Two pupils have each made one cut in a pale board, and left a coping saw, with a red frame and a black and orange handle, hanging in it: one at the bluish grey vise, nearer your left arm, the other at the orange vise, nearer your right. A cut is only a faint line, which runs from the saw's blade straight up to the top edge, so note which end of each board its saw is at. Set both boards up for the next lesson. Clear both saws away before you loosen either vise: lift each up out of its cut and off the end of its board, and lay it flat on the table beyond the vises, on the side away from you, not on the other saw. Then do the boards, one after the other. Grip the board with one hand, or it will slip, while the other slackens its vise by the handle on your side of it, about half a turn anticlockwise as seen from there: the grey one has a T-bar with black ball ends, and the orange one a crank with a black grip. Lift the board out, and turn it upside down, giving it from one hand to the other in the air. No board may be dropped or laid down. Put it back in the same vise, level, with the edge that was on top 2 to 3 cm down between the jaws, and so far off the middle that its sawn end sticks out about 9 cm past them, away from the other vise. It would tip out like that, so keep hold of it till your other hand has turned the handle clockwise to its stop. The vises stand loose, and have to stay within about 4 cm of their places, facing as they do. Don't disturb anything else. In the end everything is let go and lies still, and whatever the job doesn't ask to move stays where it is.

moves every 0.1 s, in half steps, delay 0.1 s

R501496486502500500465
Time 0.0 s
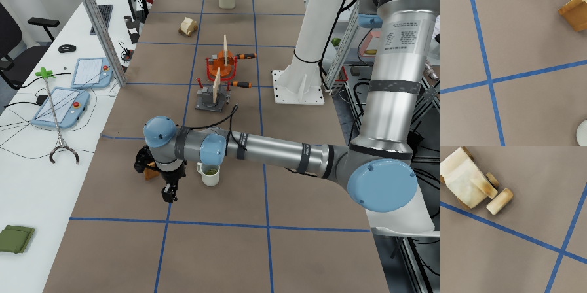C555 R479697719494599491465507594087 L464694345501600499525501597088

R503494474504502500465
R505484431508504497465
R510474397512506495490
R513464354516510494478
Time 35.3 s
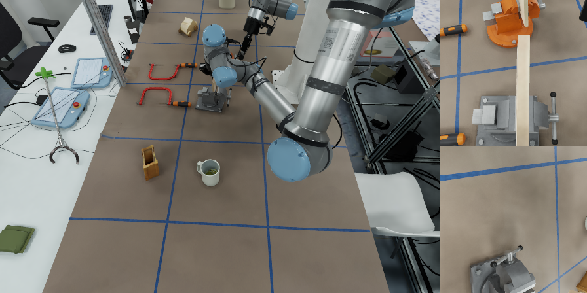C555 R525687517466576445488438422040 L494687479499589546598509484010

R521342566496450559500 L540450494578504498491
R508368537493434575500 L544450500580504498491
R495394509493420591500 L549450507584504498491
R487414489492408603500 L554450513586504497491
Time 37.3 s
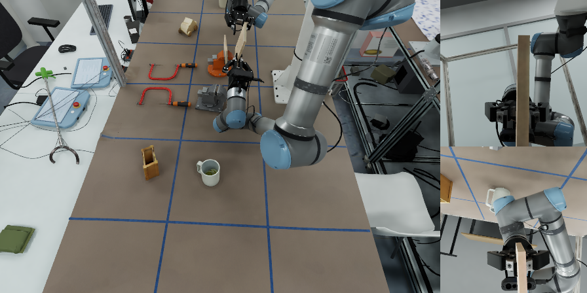C555 R521656513495528404598519501040 L519664490506473596598519499010

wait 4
R501504492
R500508482496500500500
R498518460492502503500
R498526438490502503500
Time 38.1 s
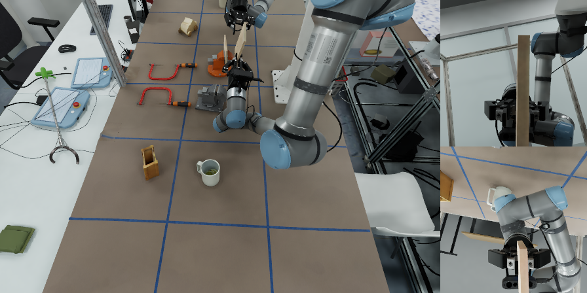C555 R520656513495528404598519501040 L519665490506473596598519499010

R497526426490502503500
R496526420492502503500
R497522428
R498518438
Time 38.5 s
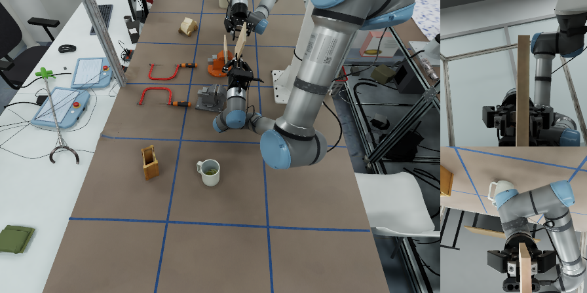C555 R520659505494523403598520499040 L519665490506474596598519499010

R500512458500500500460
R501508474500500500460
R503504486500498500460
R501504492
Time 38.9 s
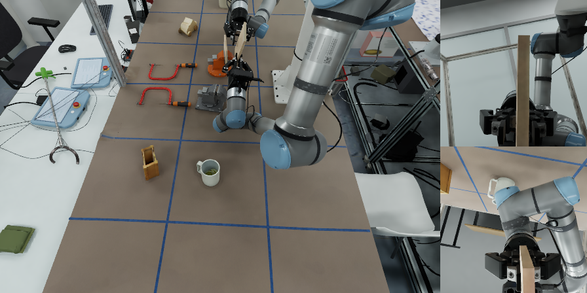C555 R519660499494523403598521498040 L519664490506474596598519499010

R502504496500500500472
R502502496500500500487
R502502498500500500490
R502502498500500500490
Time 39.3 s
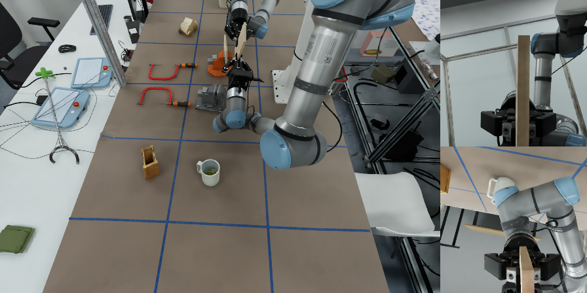C555 R519660498494522403598521499010 L519664490506473596598519499010

R502502498500500500490
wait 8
L500500502500500500519
L500500502500500500519
L500500502500500500519
L500500502500500500519
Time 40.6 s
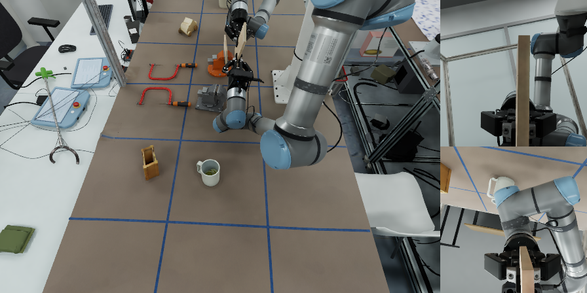C555 R519660498494522403598521499010 L519664489506473596598519499010

L500500502500500500513
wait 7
L499502486
L497506474
L498518440
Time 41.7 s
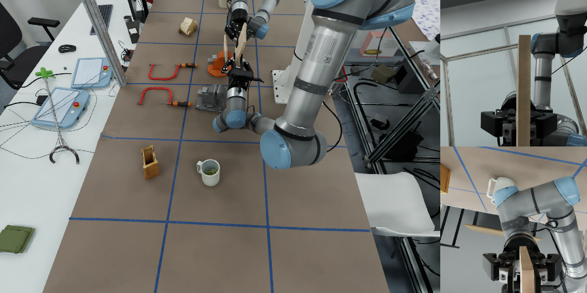C555 R519661498494523403598521499010 L519665490506474596598519499029

L497528408
R499510492508500499490 L511550388496494498500
R500518482516500498490 L528568379491488495500
R500544456536502496490 L549600383481478494500
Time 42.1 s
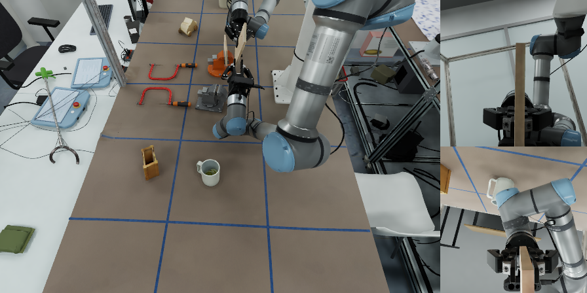C555 R519661498494523403598521499010 L519667481505474596598519500029

R501566430556502494490 L565626389471470495500
R497590412577504488490 L567652407454458501500
R492610402595504484490 L563670425438450506500
R479616414606506477490 L545674451423444516500
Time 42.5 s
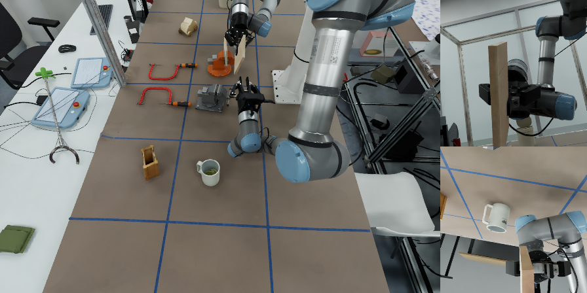C555 R519669491493543410598518502010 L526682468493484598598517510029

R471618431612506471490 L529670471412442521500
R456610458613506465490 L509656493402442528500
R446598481612508459490 L497642508399442530500
R419574512608510451490 L484626524397444534500
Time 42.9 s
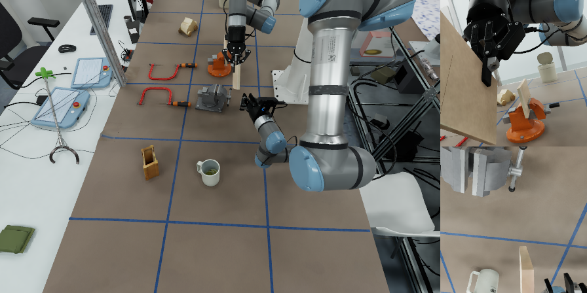C555 R516682481497575434600508505010 L530700465472512595593527524029

R401556536603514445490 L475612533397446534500
R383524556587518443490 L468598543399448536500
R372500569573522442490 L461586550399450536500
R386506566552520453490 L461570552407454533500
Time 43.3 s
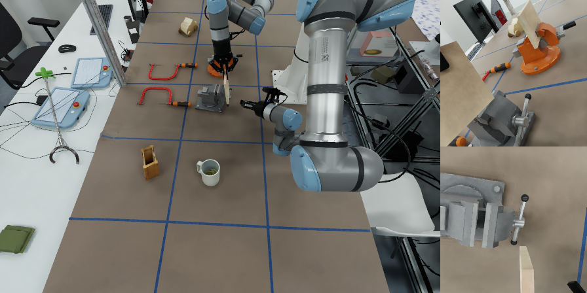C555 R504693484516596477599484498010 L527717469445546569580553528029

R401524558536520460490 L459558554415456533500
R432538539521514474490 L466542544432466527500
R456548524511510485490 L473530535448472521500
R475538513505506491490 L482516524465482514500
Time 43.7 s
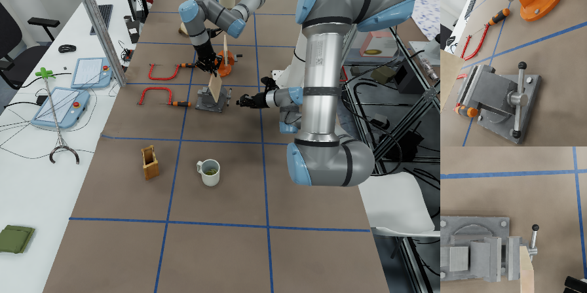C555 R492696491531595493594468486010 L522726475428558538567572519029

R484524506 L489508515479490508500
R490512501 L495504509488494505500
R494504501 L496500504
R496500498
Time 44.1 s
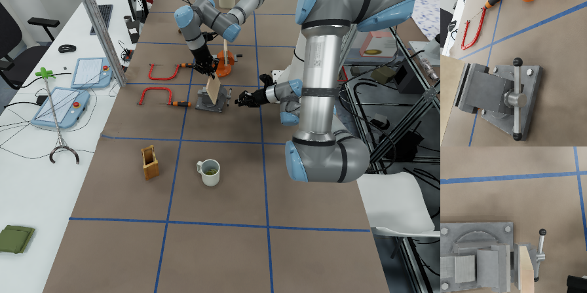C555 R490700492534594494593466483010 L521727478423558527563576514029

R496498498
R496496498
R498496498
hold
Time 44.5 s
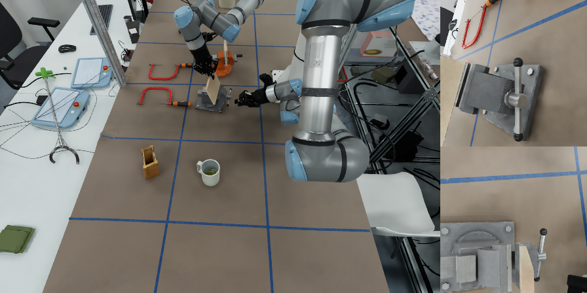C555 R490700492534594494592466483010 L520727478423558526562577514029

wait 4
R498506502 L496504500
R496512502498502502490 L490508501
R496516502 L480516504
R496520502 L473522507
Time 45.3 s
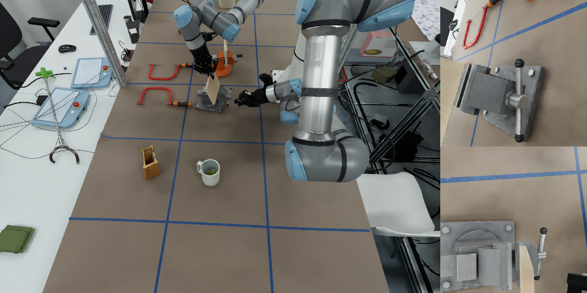C555 R490699492534594494592466483010 L520727478423558527562577514029

R498520504 L461528512
R498518504 L453534513
R496516504 L451534515
R494514505 L451536515
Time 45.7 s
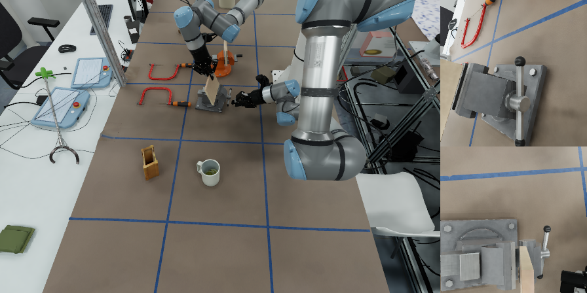C555 R489701492532594492593467483010 L517729479423558527562577514029

R492512505 L455532515
R490510505 L459530512
R492508503 L465526512
R496506500 L471522509
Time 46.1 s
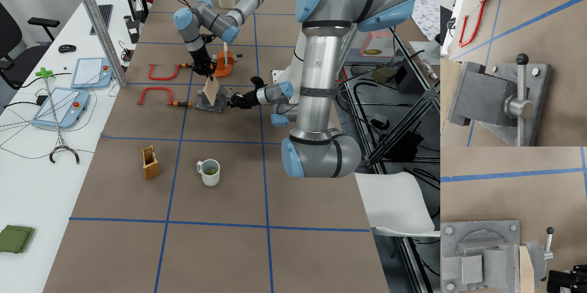C555 R488702492533594493593467482010 L510734481423558527562577514029

R502506500501498506490 L479516506
R508508499501498512490 L486512503
R514510499504498520490 L492508501
R522514498505500526490 L496504500
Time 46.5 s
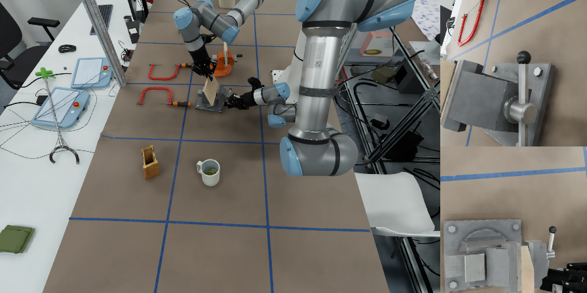C555 R488702492531595493593469483010 L508736482423558527562577514029

R520514500504500522490
R514510501504500516490
R510508501501500510490
R506506501
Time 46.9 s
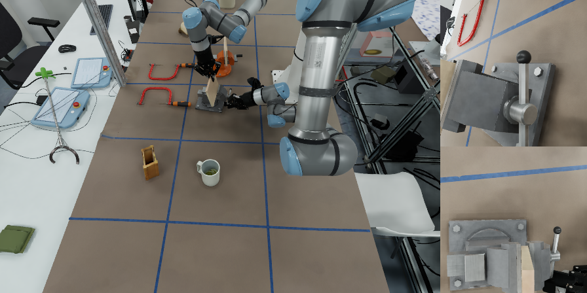C555 R490703492522597494596477483010 L507736482423558527562577514029

R504506502
R504506502
R504506502
R504506502
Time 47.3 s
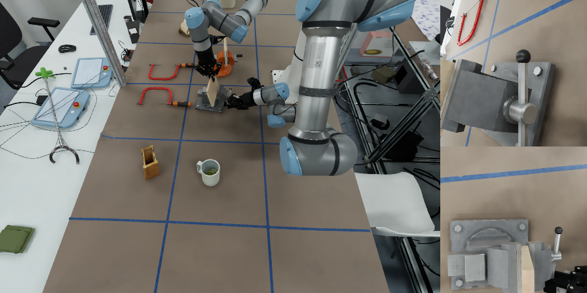C555 R490703492520598494596479483010 L507736482423558526562577514029

R502504502
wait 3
R506504499503500510490
R514508499504500522490
R518514496505500532490 L500500500502500500488
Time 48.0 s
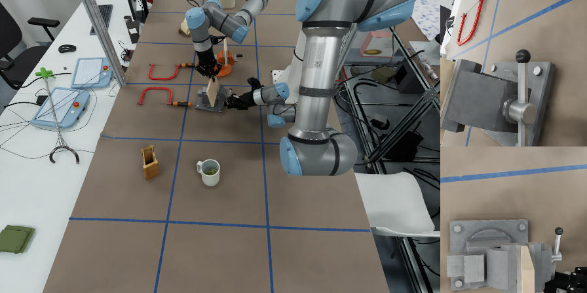C555 R491704492520598494596480483010 L507736482423558526562577514029

R522518498508500537490 L500500500502500500488
R518518498505500534490 L500490498486512505488
R514516497505500530490 L499482494469522511490
R508510497502500522490 L498466496440544520500
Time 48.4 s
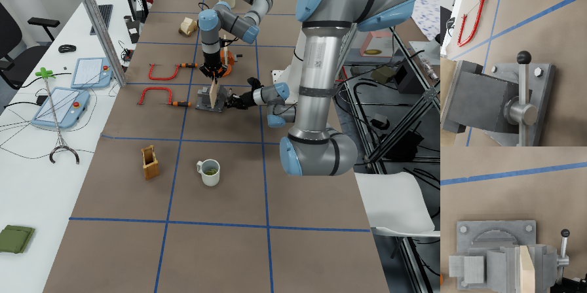C555 R493706492507600497598493482010 L507736482423558527562577514021

R504506498501500514490 L498448498416562528500
R500502498501500508490 L499438508395578537500
L500432516381588540500
L501434528374594545500
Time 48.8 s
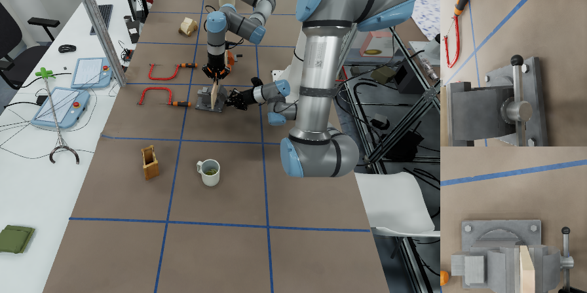C555 R494707492498600498598501483010 L507731482423558527552581474016

L502438536370598545500
L505448546366600546500
L505454554366600548500
L508466560364602548500
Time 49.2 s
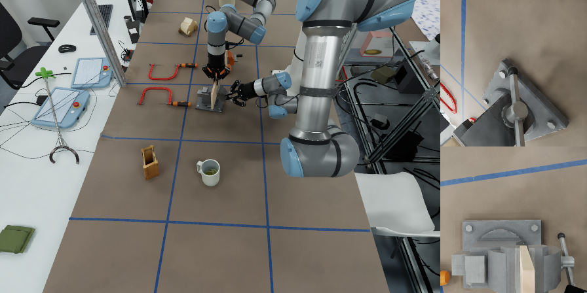C555 R494708492498600498598502483010 L508724485423558527522563425016

L511476565364602548500
L513488567362604548500
L513500569360604548500
L513514569360604548500
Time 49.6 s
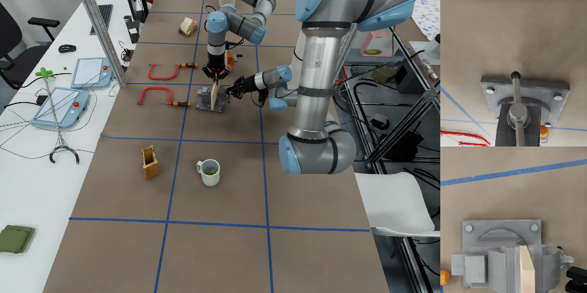C555 R494707491498600498598502483010 L509721493423558527472506404016

L513528567360604548500
L512542561360604548500
L512554557360604548500
L511564545362602548500
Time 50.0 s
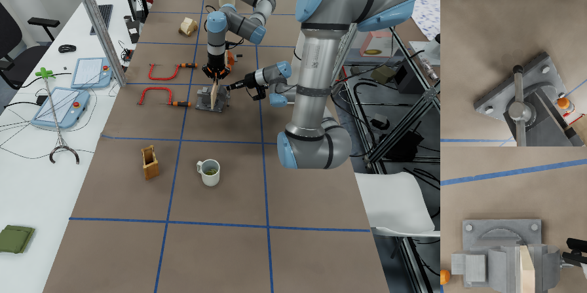C555 R494707491498600498598502483010 L510722499423558527444457430016

L507570533364600548500
L506566521382588542500
L505562512399576534500
L504546504430552523500
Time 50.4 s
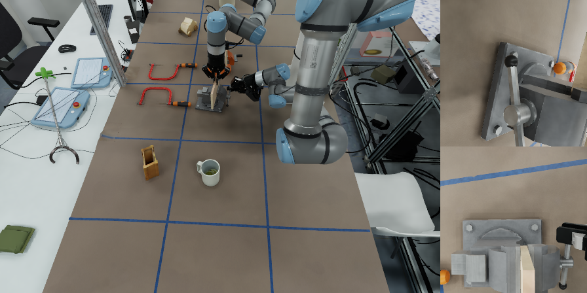C555 R494707491498600498598502483010 L510730505422557527440420497017

L504532502455534515500
L504520500475518507500
L504512500486510503500
L504508500494504501500
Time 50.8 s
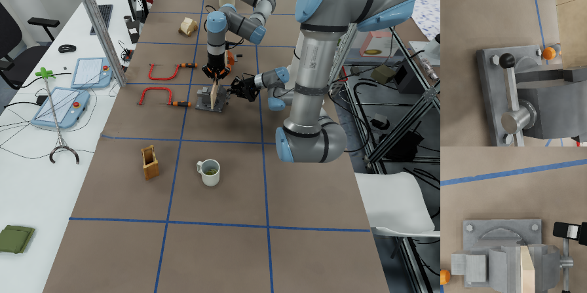C555 R494707491498600498598502483010 L510734505422557527449418525017

L504506500
L504506500
L504506500
L504506500
L504504500
L504504500
L504504500
L504504500
L504504500
L504504500
R502500500500500500521 L504504500498500500514
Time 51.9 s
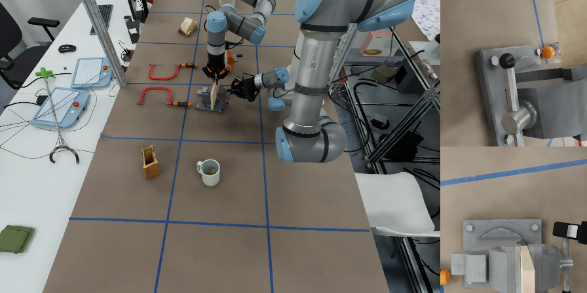C555 R494707491498600498598502483010 L510734505422557527449418527017

R502500500500500500521 L504504500498500500514
R502500500500500500521 L504504500498500500514
R502500500500500500521 L504504500498500498514
R502500500500500500512 L502504500500500500505
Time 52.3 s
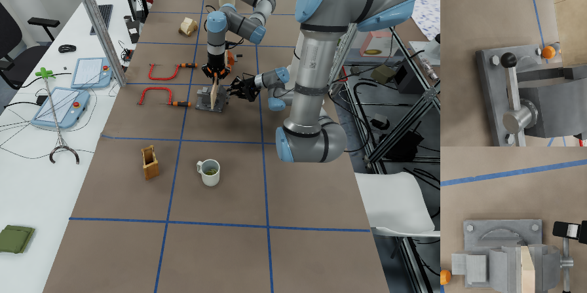C555 R494707491497600498598502483024 L511734505422557527449418527028

hold
hold
hold
hold
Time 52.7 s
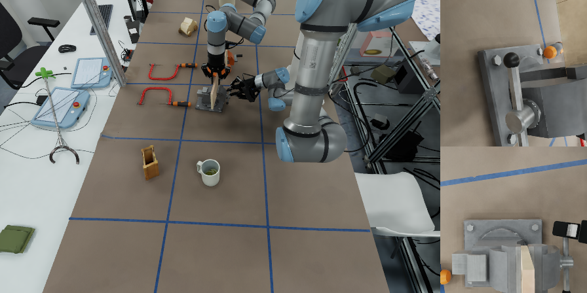C555 R494707491497600498598502482030 L511735505423557527449418528031

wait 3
R500486500 L510490497
R500472500 L519484492
R498436502500502500510 L538468494505496493500
R496402504500506500510 L552456495511492489500
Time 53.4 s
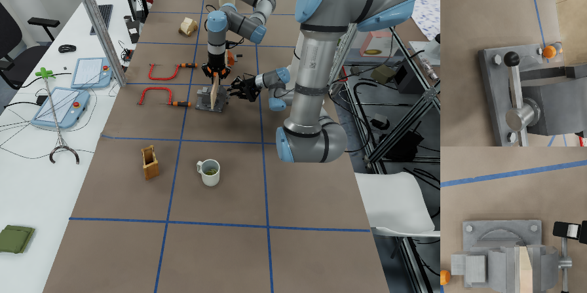C555 R494706492498600499598502482030 L512734505422557527449418527031

R486382525498536500510 L550452517526480475500
R481376546498566498510 L544450536541468466500
R474382577498606498500 L534454563557454450500
R470390602498636498500 L526456584570442437500
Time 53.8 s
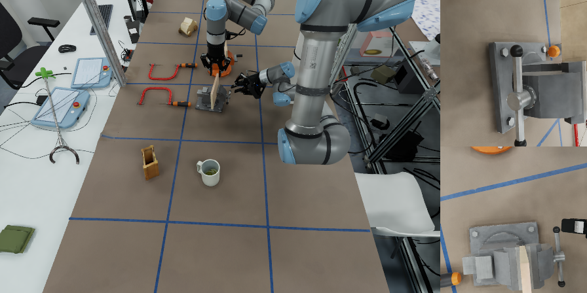C555 R494694494498600499595502470040 L517729507426561527441421516031

R475410627498658496500 L521456604581432426500
R480424643498670496500 L518456617586426419500
R491442656496676498500 L516458623590422413500
R500458663498678498500 L517460629590420411500
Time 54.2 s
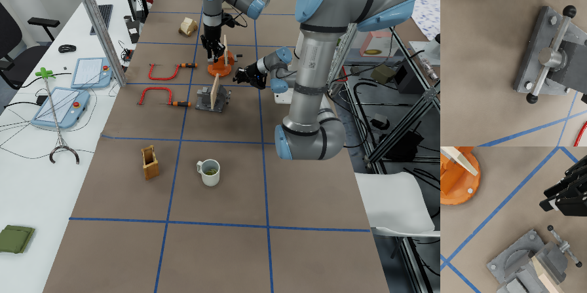C555 R491683508498600499560500420040 L520724518437572531422443475031

R513478672498678498500 L517462631587418407500
R522494677498678498500 L517466633587418405500
R535512685498680498500 L519470633583418403500
R543526691498680498500 L519472633583418401500
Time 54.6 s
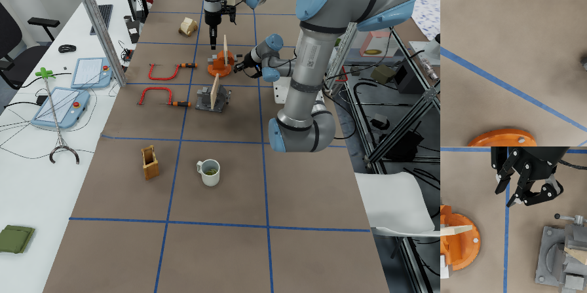C555 R492680528498600500490499400040 L523720534455579541425491435031

R556544695498680498500 L521476631578418400500
R564558701498678498500 L521480629576420400500
R567566690498666498500 L520484619569426405500
R568570680498656498500 L517488609563432409500
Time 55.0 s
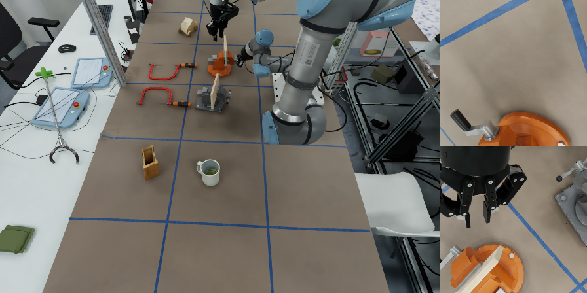C555 R498685551499600500426499433040 L525717550471578556458542420031

R557558645498624498500 L515490587549446427500
R543546612498596498500 L511492567538458442500
R529530569498562500500 L506494544524474461500
R516516541498536500500 L503496526514484477500
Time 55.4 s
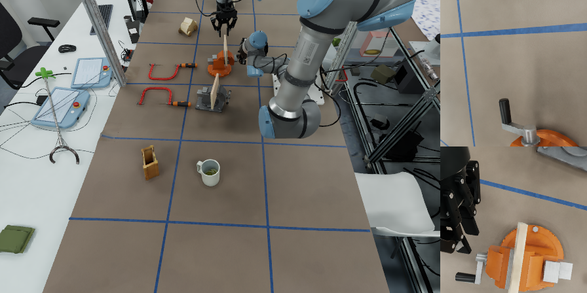C555 R505692570499600500402499482040 L527716561480572567495567426031

R508508519500518500500 L501498514507492487500
R505504508500508500500 L499500506503496494500
R502500502
R500500500
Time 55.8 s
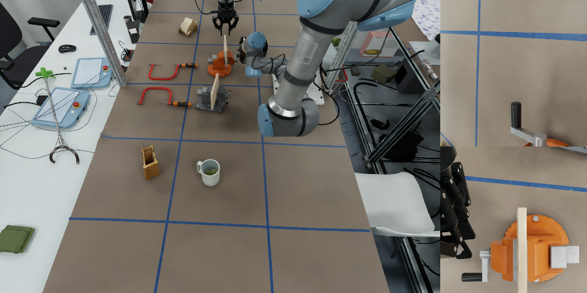C555 R507694573500600500400500494040 L528716564482570569504570429031

hold
hold
hold
hold
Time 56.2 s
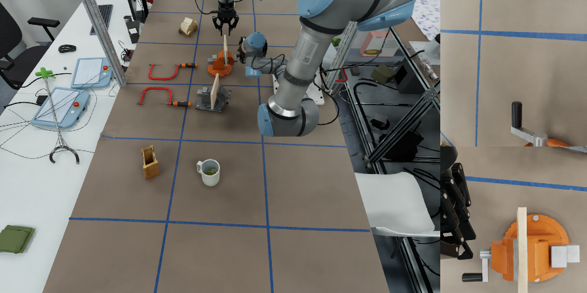C555 R507694574500600500400499494040 L527716564482570569504571429031

hold
R500506500 L503506508
R500514500 L503514514
R502530498 L508534535
R502544500 L509550553
R504556500 L513568573
R504562500 L515580585
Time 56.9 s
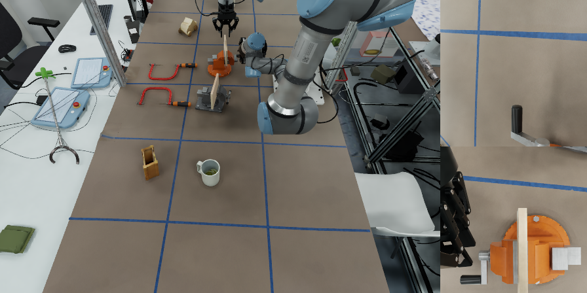C555 R507697573499600499400499494040 L528719567482570569504571429031

R504562500 L513580585
R502560502 L508576580
R502552502 L502562564
R502546502 L499550550
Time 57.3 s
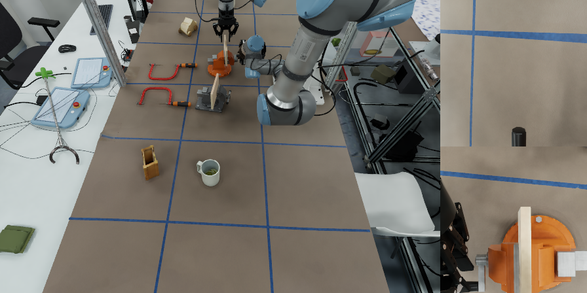C555 R507704573499600499400499494040 L529729577482570569504571429031

R502532502 L499534534
R500522502 L500520522
R500514502 L501510512
R500508502 L503506506
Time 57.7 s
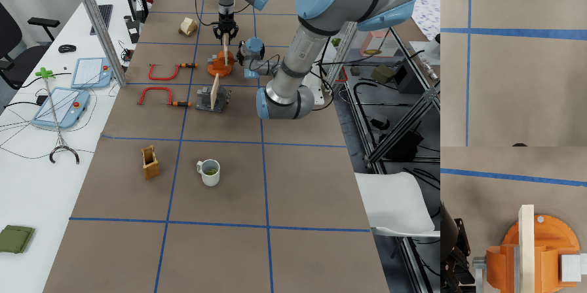C555 R507707573499600499400499494040 L528733582482570569504571429031

R500506502 L502502504
R502504502 L504502502
hold
hold
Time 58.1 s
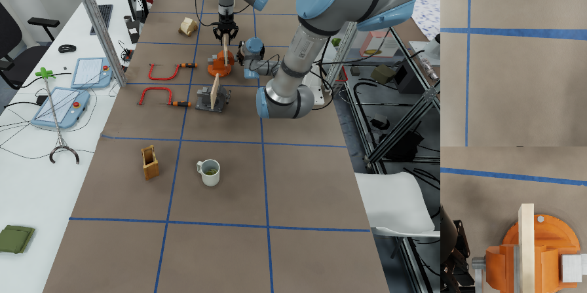C555 R507708573499600500400499494040 L529734582482570569504571429031

hold
hold
hold
hold
R500498500500500498460 L498500500500500500470
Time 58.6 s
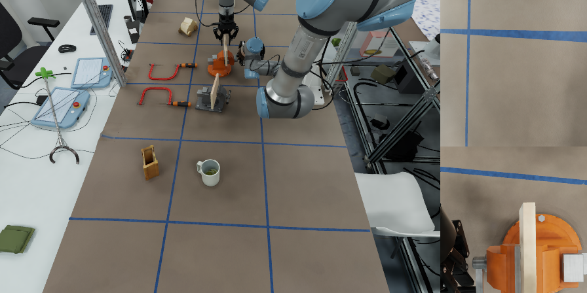C555 R507709573499600500400499494040 L529734582482570569504571429031

R500498500500500498460 L498500500500500500470
R500498500500500498460 L498500500500500500470
R498498500
R496498498500500500473 L498500500500500500480
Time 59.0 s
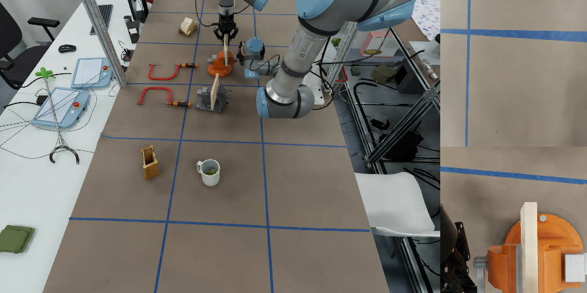C555 R507709573500600500400500494020 L529734582482570569504571429018

R498500498500500500487 L498500500500500500484
R500500498500500500490 L498500498500500500484
R500500498500500500490 L498500500500500500484
R500500498500500500490
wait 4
L500492498
L500486498
L499472494
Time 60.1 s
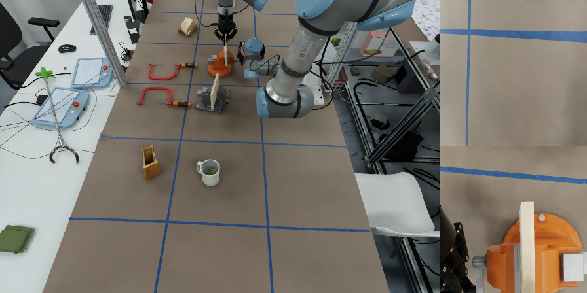C555 R507709573500600500400500494010 L529734582483570569504571429016

L501460488
L500452480
L501450470
L502454460
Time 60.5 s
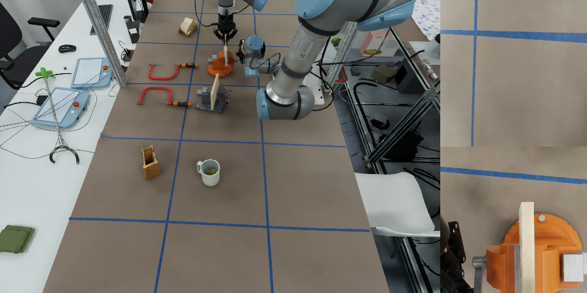C555 R507709573500600500400500494010 L529730582483570569504571430017

L503458451
L502468443
L504478439
L504490435500500500514
